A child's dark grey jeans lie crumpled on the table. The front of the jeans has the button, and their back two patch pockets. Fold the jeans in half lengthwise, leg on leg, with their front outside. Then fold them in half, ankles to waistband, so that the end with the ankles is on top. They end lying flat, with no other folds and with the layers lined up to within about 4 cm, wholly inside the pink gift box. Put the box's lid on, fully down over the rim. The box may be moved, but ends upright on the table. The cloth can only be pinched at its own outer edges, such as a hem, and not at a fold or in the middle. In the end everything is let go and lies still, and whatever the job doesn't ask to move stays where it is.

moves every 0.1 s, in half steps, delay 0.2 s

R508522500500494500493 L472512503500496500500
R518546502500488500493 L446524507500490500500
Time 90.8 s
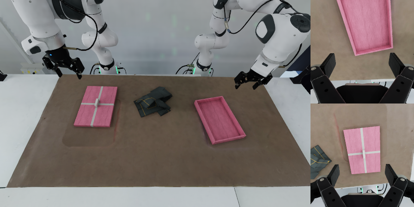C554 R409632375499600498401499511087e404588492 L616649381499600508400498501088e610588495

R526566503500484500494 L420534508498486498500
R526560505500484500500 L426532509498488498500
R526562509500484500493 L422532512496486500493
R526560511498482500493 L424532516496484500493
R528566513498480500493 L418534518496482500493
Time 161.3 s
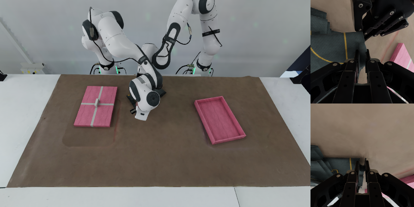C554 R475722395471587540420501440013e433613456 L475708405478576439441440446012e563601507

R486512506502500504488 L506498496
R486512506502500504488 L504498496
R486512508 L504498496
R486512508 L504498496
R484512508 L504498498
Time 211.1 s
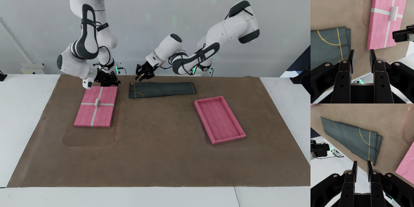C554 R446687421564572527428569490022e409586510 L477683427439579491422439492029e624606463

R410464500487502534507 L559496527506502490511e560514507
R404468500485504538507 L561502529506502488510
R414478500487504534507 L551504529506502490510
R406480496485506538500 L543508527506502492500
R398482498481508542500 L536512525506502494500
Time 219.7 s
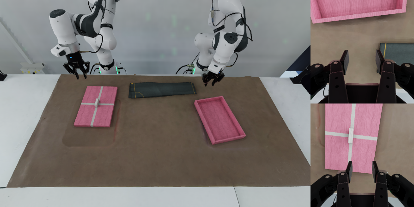C554 R395673416502598482401500489041e425595542 L597697431499600501401499489049e613590542

L445530549496496500505
L439534551
L439546553496496500500
L443556551
L461540537
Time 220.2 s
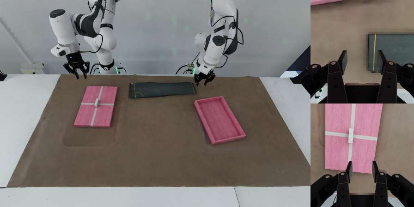C554 R395673416502598482401500489041e425595542 L585706439500600502400500491053e613590544

L471548529
L476558522
L478564516
L480568514
L482558508504494500500
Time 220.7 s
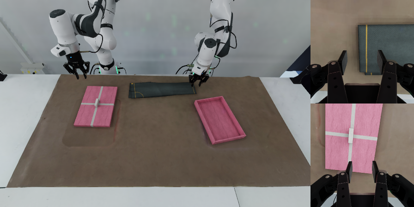C554 R395673416502598482401500489041e425595542 L580715445500600499400500492053e613590543

L484546506504494500500
L484530504
L484516504
L484510504
L484510504
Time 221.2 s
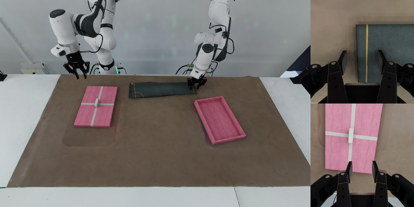C554 R395673416502598482401500489041e425595542 L579724446500600499400499491053e611588536

L484510504502496498460
L484510504502496498460
L486510504502498498460
L498516508504496498463
L502512510504498498471e496496488
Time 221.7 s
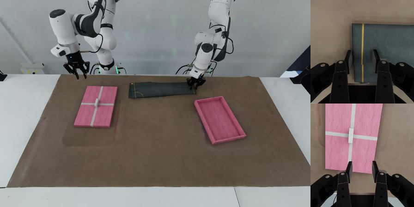C554 R395673416502598482401500489041e425595542 L578723445499600498400499491034e612588536

L498512512504500498478
L494512512504500498483
L496514512504500498484
L498512510504500498487
L498512510504498498487
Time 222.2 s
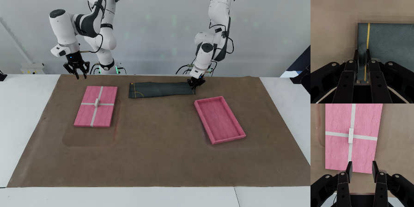C554 R395673416502598482401500489041e425595542 L578723445499600498401499490014e611588536

L498512510504498498487
L498512510
L498512510
L498512510
L498512510
L494484508
L488456508
L478428508
L470400503502498500489
L460378501500498500489
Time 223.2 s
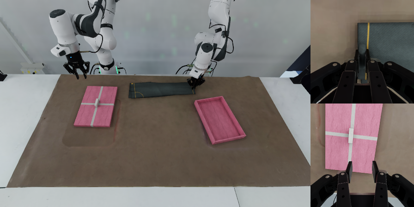C554 R395673416502598482401500489041e425595542 L578722445500600500400500490012e612588537

L456368503498498500489
L448364503
L442364505
L434362503
L428360503
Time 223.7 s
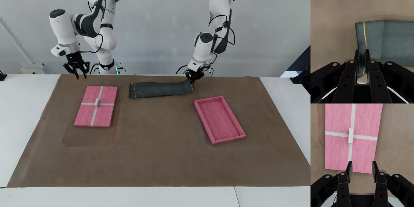C554 R395673416502598482401500489041e425595542 L570704444500600501400500490012e614591545

L418358500
L412356500
L406356498
L402358496
L430400495504496498490
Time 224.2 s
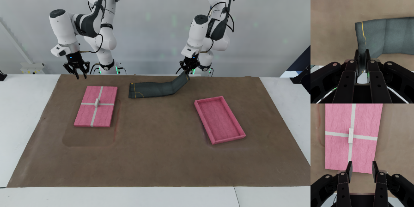C554 R395673416502598482401500489041e425595542 L558682443499600499400499491012e615592548

L456442493506496498490
L482478496508496496490
L498492498508496496490
L502492500506496496490
L504488502504496496490
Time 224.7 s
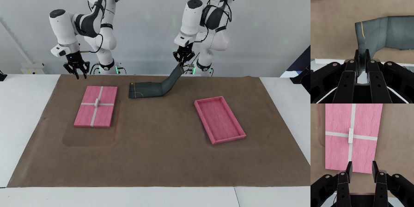C554 R395673416502598482401500489041e425595542 L545666443499600498400498491012e613591544

L504486500
L504490498
L506494496
L506500496
L506502496
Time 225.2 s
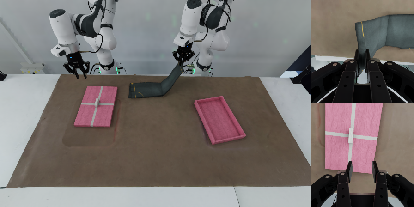C554 R395673416502598482401500489041e425595542 L545665443499600500401499490012e612590542

L506502498
L504502498
hold
hold
hold
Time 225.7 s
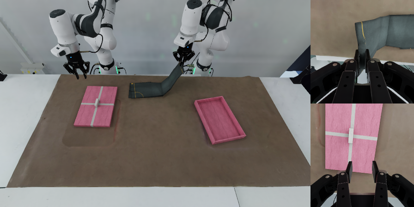C554 R395673416502598482401500489041e425595542 L545665443500600501401500489012e612590542

hold
hold
R510524492494502500500 L500470500500494502490
R522548482486504500500 L498440498500486502490
R530570477480508502500 L496412500500482500490
R526562483484506502500 L496424500500486500490
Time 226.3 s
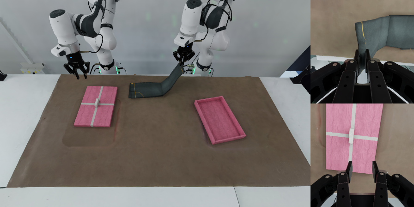C554 R396674415503598481401501490041e425595542 L545664443500600500401500488012e613590542

R526566485482506504500 L496420498500484500490
R526564481480508502500 L498418496500482500490
R530570477476508502500 L500408494500480500490
R524558482482506502500 L500426492500486500490
R526562483482506502500 L498424492500484500490
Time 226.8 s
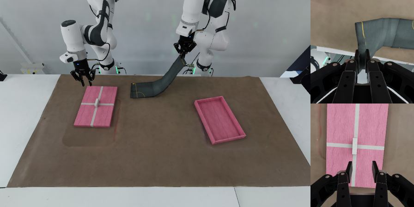C554 R400684411503596471400501494041e424595543 L544651443500600500402500479012e613590542

R529566475482508502500 L496422492502482498490
R535576469478508502500 L494412492502480498490
R531566475486506502500 L492428492502484498490
R522548484492502500500 L492424492502484500490
R514524488 L490420492502482498490
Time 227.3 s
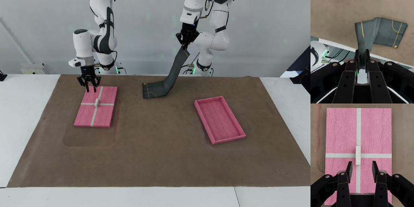C554 R405696407500590456400500500041e422594542 L545634443500600500406499466012e611589540

R508508488 L490408494502478498490
R506500490 L490426494500484498490
R508500492e510500492 L488422492500482498490
R508500492e512500492 L488420494500480498490
R506500494 L488408494502476498490
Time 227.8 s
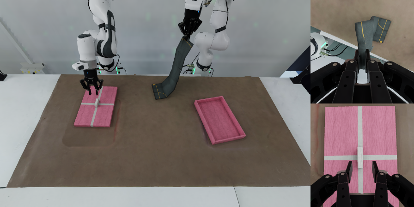C554 R407700407500589454400500501041e420592537 L545621443499600500411500455012e609588535

R498500494 L486400492500472500490
R492500494 L486394490500470500490
R490500496 L486412490500476500490
R494502496 L486414490502472500490
L484416490502468500490
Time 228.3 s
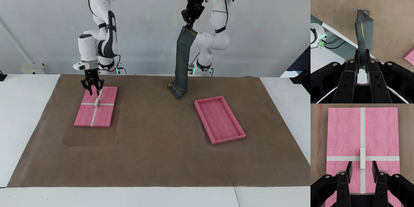C554 R408700406500589454400500500041e421592537 L545603442500600499421500438012e605586527

L484424490502464500490
L484432488502462502490
L492446488502462502490
Re514504504 L500458486500460502490
Re514506504 L516466484500460502490
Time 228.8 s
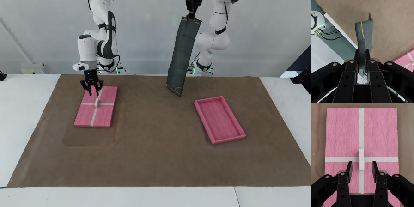C554 R408701405500589454400500500041e422592536 L545590441501600500440500420012e602586516

L530470485500460502490
R498496504 L552474485500460502490
R500496504 L568474483500460502490
R500496504 L580478482500462502490
R500496504 L586480482500464502490
